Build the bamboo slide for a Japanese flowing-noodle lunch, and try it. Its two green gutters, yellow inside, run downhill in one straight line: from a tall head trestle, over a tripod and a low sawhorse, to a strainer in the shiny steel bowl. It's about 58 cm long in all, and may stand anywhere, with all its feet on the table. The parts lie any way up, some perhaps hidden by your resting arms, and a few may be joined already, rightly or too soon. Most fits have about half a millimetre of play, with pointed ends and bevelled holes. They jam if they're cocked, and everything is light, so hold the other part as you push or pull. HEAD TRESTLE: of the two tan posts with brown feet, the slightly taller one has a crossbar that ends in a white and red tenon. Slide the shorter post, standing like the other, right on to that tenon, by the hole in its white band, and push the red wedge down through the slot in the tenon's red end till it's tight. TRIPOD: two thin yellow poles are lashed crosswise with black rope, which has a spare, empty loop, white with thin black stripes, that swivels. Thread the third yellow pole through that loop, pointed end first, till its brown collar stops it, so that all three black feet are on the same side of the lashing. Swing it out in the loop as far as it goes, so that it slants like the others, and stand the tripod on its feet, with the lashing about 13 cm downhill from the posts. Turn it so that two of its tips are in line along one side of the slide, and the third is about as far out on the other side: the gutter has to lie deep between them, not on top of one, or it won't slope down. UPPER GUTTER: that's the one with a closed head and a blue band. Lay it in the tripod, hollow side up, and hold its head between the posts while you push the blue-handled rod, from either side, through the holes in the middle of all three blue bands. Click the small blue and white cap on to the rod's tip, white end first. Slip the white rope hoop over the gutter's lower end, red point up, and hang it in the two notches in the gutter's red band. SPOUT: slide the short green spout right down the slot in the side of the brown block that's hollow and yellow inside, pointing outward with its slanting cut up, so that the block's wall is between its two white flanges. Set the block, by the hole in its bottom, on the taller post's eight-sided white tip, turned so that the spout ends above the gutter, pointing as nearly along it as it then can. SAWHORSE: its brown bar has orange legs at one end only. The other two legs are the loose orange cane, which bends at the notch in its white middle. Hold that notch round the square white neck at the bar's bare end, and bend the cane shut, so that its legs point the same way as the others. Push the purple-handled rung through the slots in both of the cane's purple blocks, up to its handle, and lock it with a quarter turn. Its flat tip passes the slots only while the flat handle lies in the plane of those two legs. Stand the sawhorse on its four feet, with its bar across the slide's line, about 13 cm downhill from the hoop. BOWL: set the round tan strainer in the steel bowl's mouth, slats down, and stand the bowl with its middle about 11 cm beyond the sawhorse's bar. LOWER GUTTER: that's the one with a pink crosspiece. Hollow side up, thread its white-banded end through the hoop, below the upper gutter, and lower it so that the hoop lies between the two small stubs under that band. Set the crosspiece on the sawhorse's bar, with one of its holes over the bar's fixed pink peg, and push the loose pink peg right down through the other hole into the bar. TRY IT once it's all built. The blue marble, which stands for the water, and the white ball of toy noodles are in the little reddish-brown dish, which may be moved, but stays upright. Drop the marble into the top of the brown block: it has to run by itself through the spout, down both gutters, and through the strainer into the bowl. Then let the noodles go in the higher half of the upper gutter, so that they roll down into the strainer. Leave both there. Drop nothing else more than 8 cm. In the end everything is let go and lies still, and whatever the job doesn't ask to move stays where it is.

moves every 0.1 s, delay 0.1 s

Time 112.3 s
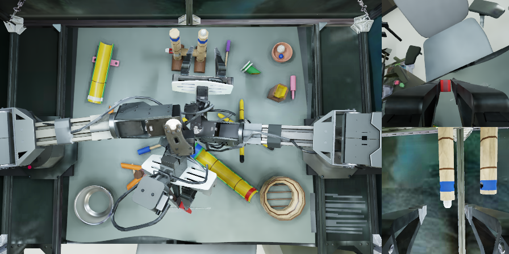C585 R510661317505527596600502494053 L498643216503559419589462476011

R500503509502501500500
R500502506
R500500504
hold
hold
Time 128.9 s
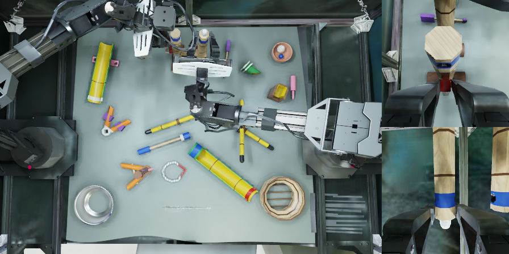C585 R511664330506526596600502494026 L487682327557582497506499600011

L500508500
L499509502
L500510502
L500510502
L500510502
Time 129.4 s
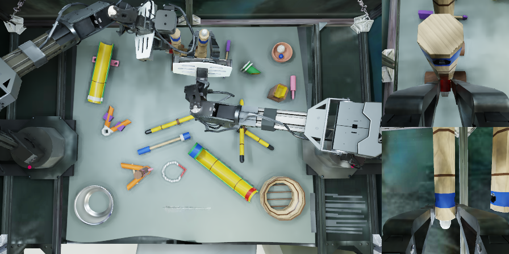C585 R511664330506526596600502494026 L487686327557582497506499600011

L500510502
L501509501
L500506502
L500508502
L500509502
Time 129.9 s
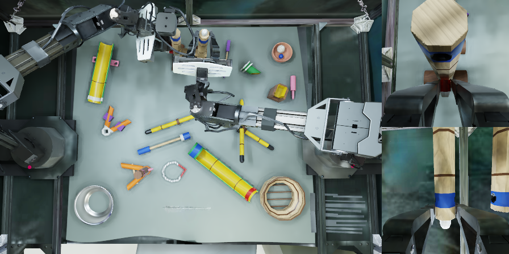C585 R511664330506526596600501494026 L487688327557582497506499600011

L500510501
L499511501
L499511500
L498510500
L499509500
